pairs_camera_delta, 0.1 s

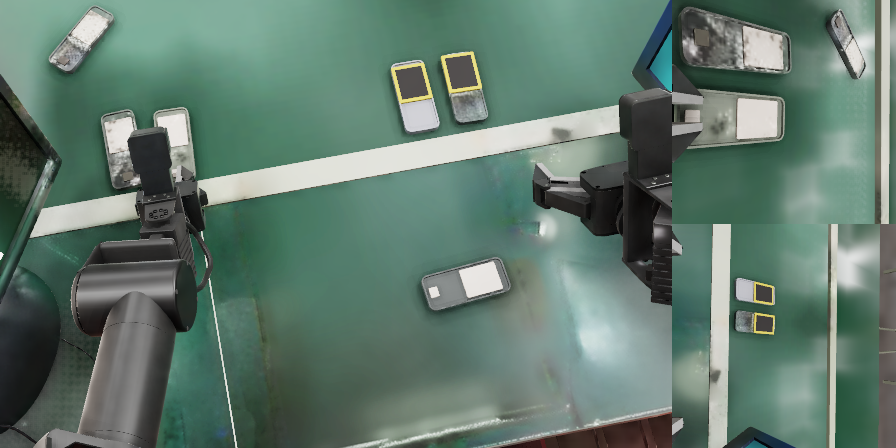R 272 -72 957, -16 -45 88, 98 -21 7, 106. L -224 -62 1200, -14 -45 88, 98 -17 6, 14. Camera 1131, 0 -35 -94

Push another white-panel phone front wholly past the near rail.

R: position x=+0 y=+0 z=+0 rotation rx=-0.1 ry=+0.0 rz=+0.0 grip=+1 | L: position x=-1 y=-4 z=+1 rotation rx=+0.0 ry=-0.2 rz=+0.4 grip=+1
